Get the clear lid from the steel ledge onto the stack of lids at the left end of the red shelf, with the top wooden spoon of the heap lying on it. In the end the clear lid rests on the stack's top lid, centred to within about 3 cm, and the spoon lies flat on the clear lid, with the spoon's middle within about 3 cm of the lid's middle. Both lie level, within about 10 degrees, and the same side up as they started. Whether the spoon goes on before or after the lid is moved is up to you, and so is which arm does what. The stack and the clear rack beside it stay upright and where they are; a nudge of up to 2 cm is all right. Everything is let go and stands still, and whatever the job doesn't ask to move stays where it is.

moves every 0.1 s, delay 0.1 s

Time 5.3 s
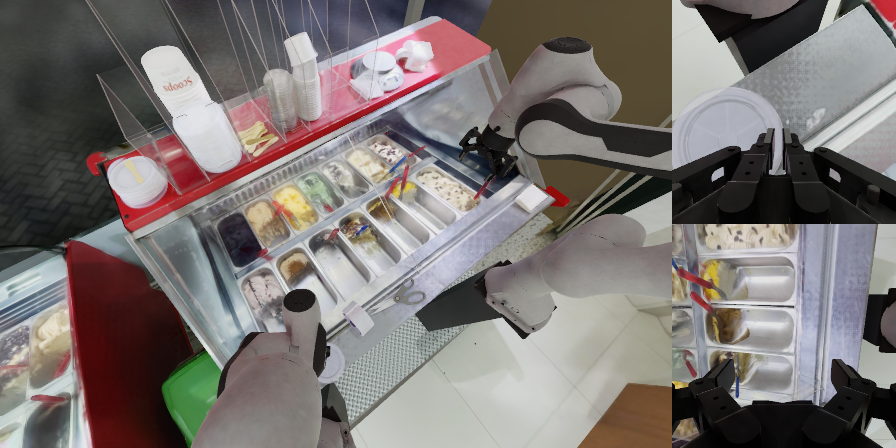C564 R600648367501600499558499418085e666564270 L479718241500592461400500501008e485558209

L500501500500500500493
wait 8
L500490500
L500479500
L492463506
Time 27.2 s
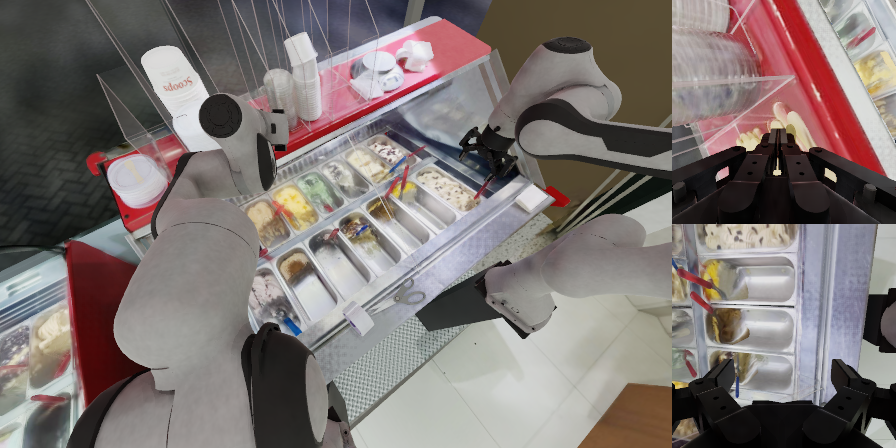C564 R600648367501600499558499418085e666564270 L448636389495577564500564423001e470572236

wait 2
L500496500498501502499
L500491501496501503499
L497489500493501505499
L494487501492501507499
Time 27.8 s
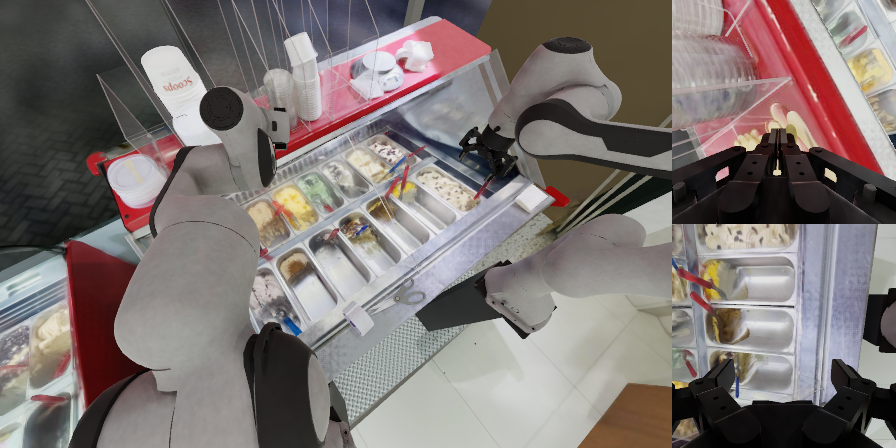C564 R600648367501600499558499418085e666564270 L448636388494580560497560420001e470573237

L491490501488502510514
L491493501485502512509
L490493501484502514514
L489492500484502514506
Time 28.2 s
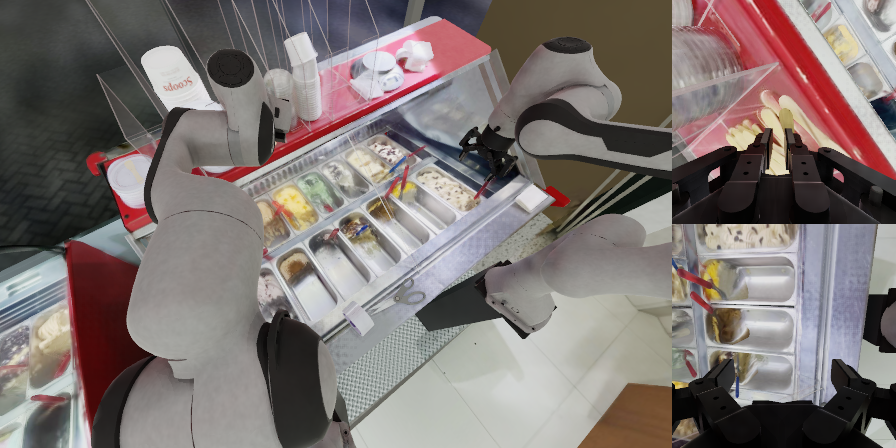C564 R600648367501600499558499418085e666564270 L445634386483589543487541410013e472576241

L489492500485502512511
L490492501487502511505
L492493502490502509507
L494494502493501507500
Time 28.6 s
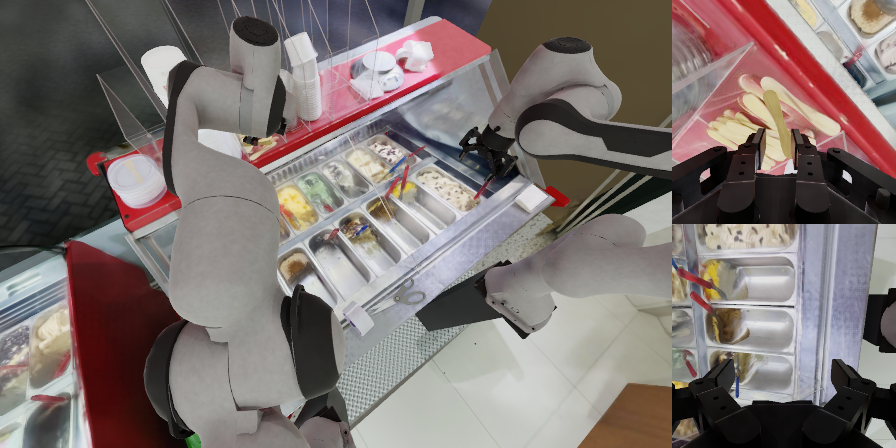C564 R600648367501600499558499418085e666564270 L442633385469592524478517404024e474583250

L496494502497501503500
L497494502
L498495502
L499496502
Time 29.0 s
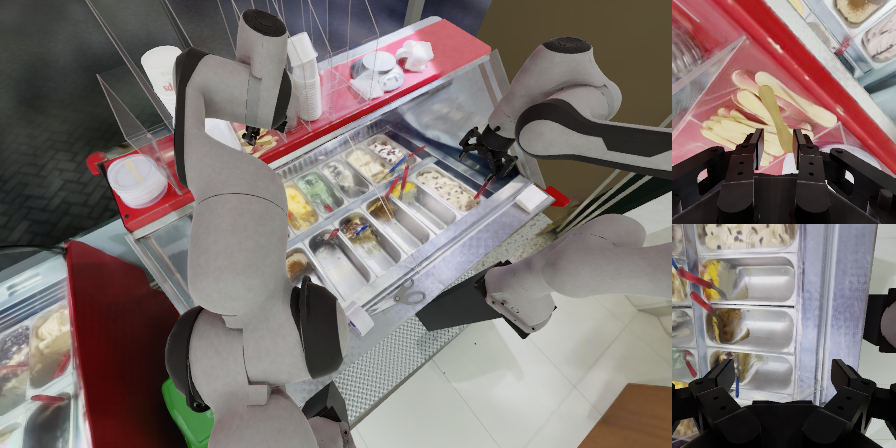C564 R600648367501600499558499418085e666564270 L441632385465592519477511403027e475588254

L500496502
L500496502
L500497502
hold
hold
